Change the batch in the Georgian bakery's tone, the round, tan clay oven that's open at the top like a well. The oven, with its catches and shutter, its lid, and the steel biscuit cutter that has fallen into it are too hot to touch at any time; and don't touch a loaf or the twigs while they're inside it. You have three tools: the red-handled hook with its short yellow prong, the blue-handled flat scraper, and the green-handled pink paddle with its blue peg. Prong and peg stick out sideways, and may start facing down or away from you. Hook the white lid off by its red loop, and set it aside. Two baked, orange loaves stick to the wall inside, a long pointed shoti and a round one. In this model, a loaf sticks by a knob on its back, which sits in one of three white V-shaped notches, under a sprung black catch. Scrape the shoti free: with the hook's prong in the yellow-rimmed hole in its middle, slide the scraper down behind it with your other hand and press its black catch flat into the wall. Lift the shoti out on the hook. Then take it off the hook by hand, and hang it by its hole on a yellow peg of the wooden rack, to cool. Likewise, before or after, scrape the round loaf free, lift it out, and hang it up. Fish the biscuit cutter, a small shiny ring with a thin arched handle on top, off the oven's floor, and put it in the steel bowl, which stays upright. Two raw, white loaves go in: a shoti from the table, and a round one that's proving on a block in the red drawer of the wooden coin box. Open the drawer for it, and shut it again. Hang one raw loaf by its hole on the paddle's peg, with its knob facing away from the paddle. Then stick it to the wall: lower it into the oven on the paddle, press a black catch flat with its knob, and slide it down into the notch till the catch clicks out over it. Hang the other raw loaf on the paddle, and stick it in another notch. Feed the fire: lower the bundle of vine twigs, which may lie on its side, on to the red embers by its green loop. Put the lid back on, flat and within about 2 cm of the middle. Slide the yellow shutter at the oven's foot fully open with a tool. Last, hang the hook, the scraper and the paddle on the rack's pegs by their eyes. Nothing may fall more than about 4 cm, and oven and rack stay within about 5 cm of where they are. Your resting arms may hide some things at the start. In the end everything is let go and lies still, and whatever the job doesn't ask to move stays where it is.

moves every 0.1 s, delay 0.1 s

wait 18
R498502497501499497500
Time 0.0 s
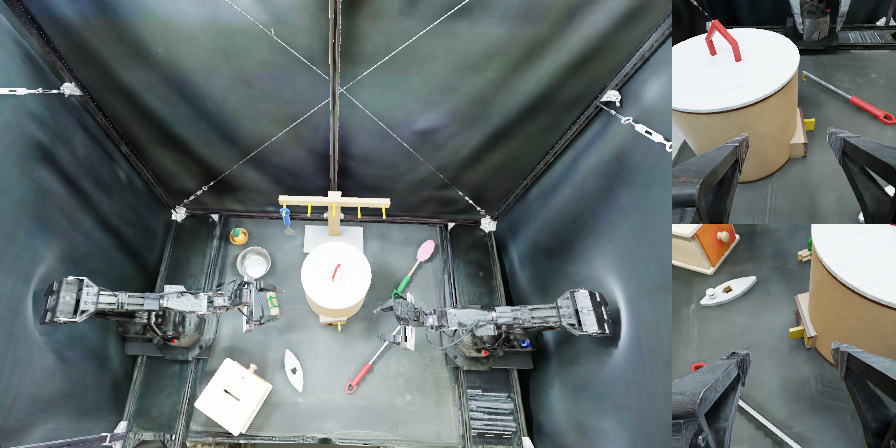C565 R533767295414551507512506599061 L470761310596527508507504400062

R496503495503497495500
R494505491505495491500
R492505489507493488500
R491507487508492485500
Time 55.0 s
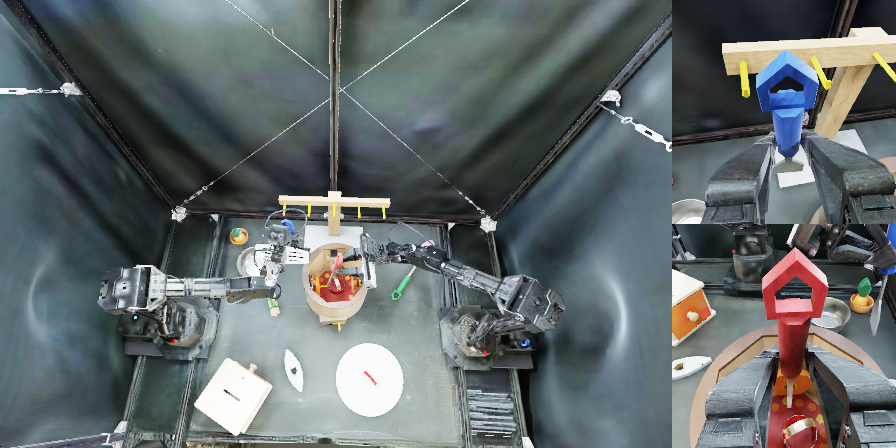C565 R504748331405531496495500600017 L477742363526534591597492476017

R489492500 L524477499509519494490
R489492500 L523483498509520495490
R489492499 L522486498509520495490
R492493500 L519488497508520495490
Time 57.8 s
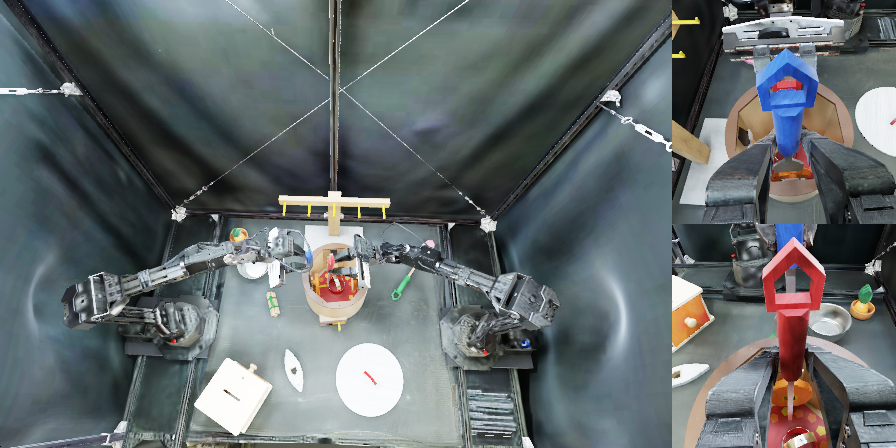C565 R500747331405530496495500600017 L490733332585551509507507400017

R500498501 L504511499
L503507499
R500498500 L503504499
L503500499
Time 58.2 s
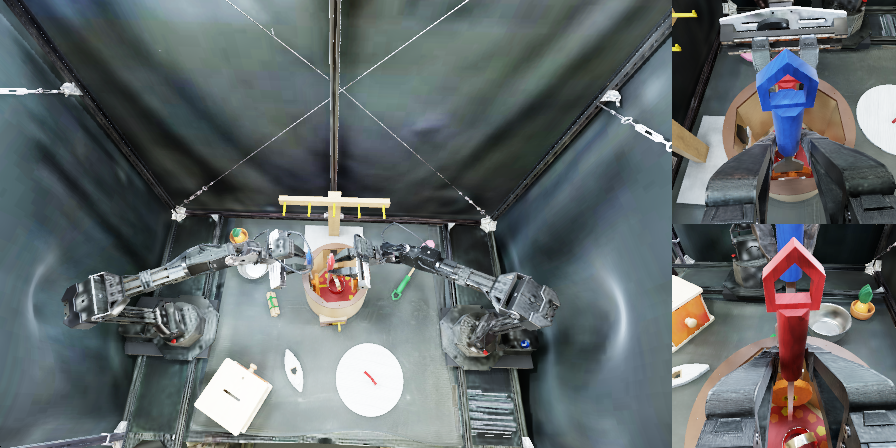C565 R500747331405530496495500600017 L490735332585551509507506400017

L502497499499500499490
L502495499
L502495500
L503495499
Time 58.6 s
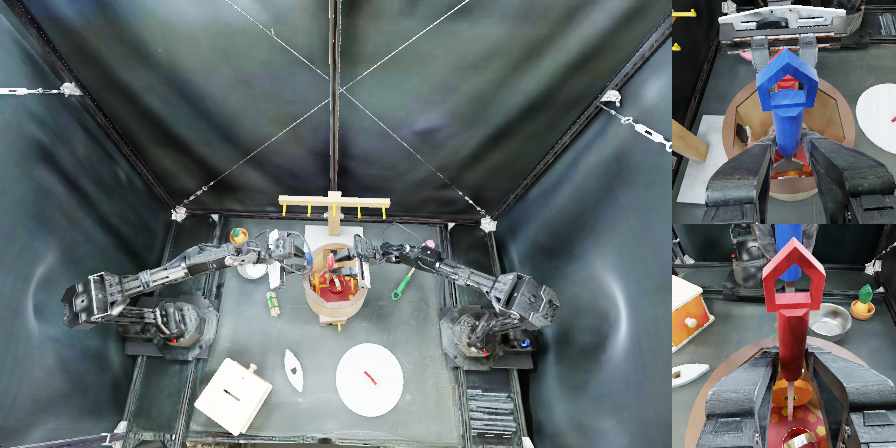C565 R500747331405530496495500600017 L490735331585552509507507400017

L503495500
L504495500
L504496500
L503496501
L504496500
L504496500
L504496500
L504495500
L504495500
L504495500
L504495500
L503496500
L504495500
L504496500
L504495500
R505500500 L504503500
R510501499 L505509501497499499490
R510502499 L504510500496498500490
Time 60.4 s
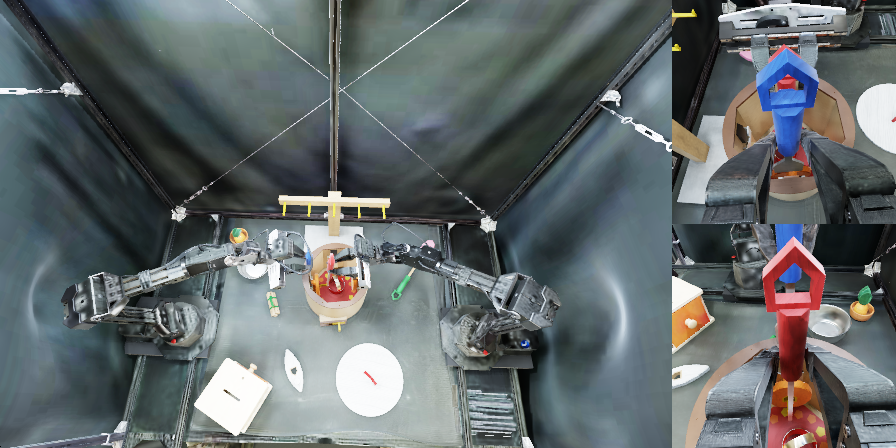C565 R501746331404529495495499600017 L490735331585551509507506400017

R511506501 L504511501496498500490
R511508503 L504511502496498500490
R512508503 L504509500497499500490
R512508503499500498490 L503506500
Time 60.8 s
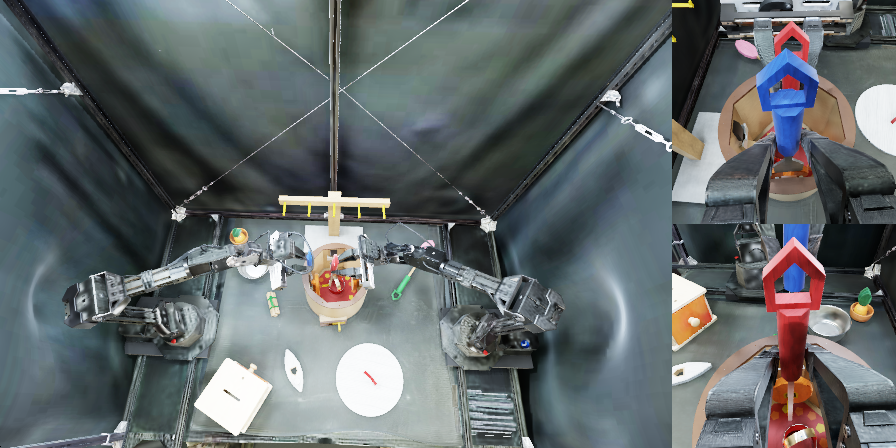C565 R503746330404528495495498600017 L491738331585552509508504400017

R510508502 L503504501
R510509502 L502502500
R510509503 L501499499
R509508502
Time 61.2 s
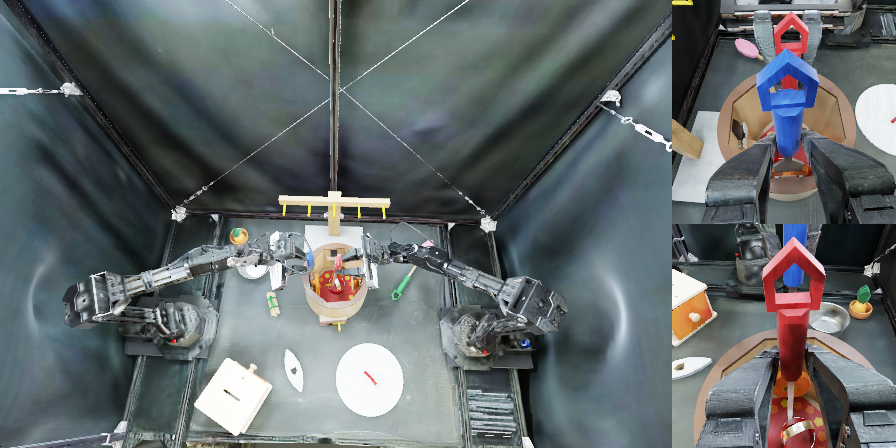C565 R506746331404529495494498600017 L490738331585552509508504400017

R506508502 L502498499
R504508501 L502498499
R502507502 L502498500
R500507503 L503498499
R500507503 L503499500
R500506503 L503499499
R500506503 L503499499
R500506503 L503499499
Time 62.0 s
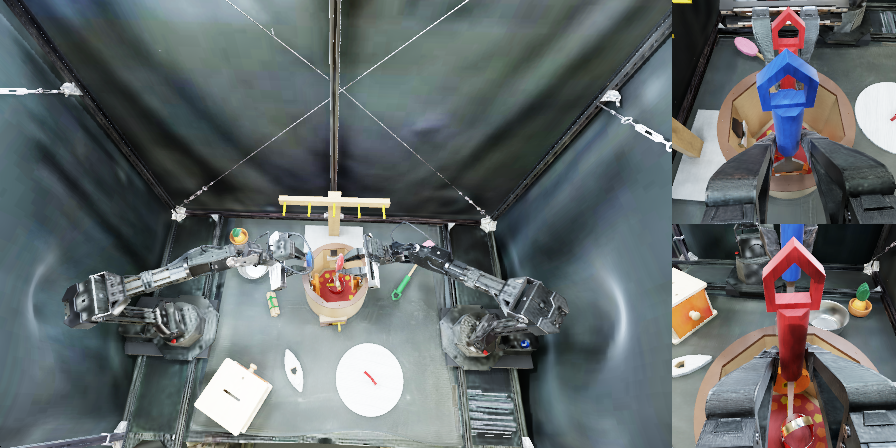C565 R506747331405529495494498600017 L490738331585553509508504400017

R501505502 L503499499
R501502502 L503499500
L503498500
L502499500
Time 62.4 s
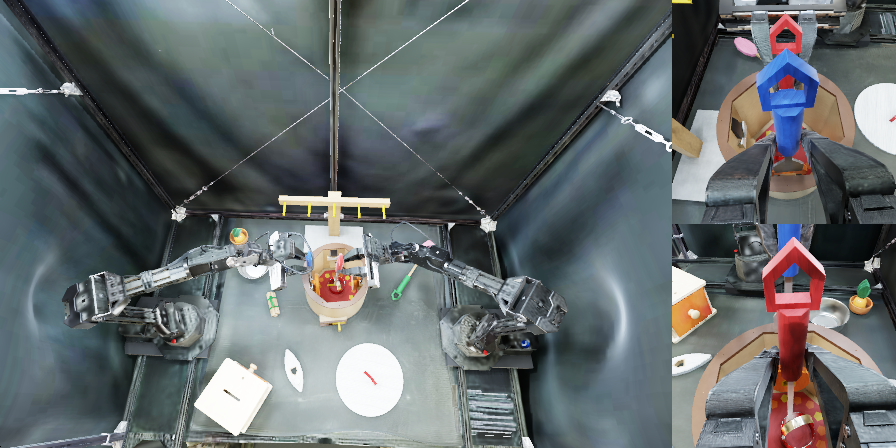C565 R506748332405530495494499600017 L490738331585552509508503400017

L502499501
R500502501 L502499500
L502499500
L502499500
L502500501
L502500500
L502499500
L502499500
L502499500
L502499501
L502499501
L502499500
L502500500
R501503500499500502490 L502499501
R501505500498501504490 L502499501
R502506500498501506490 L502500501
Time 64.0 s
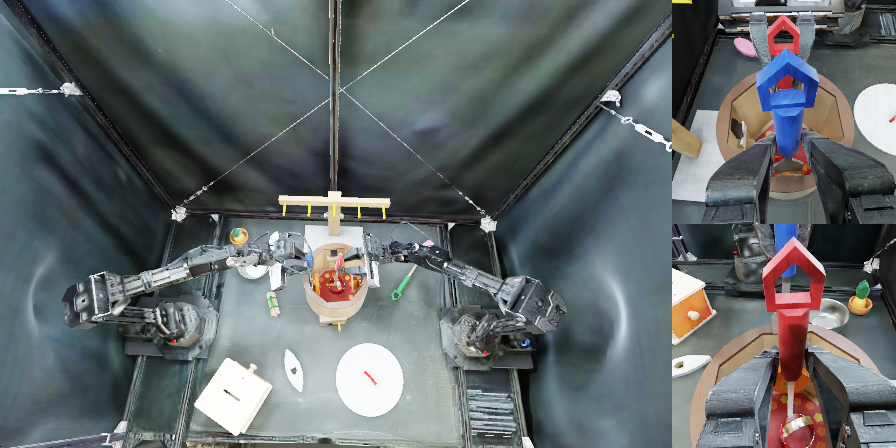C565 R506748332404527495495499600017 L490738331585552509508503400017

R502505499498501506490 L502500500
R502504499498501506490 L502500501
R502504499498500506490 L502500500
R502503499498500504490 L502500500
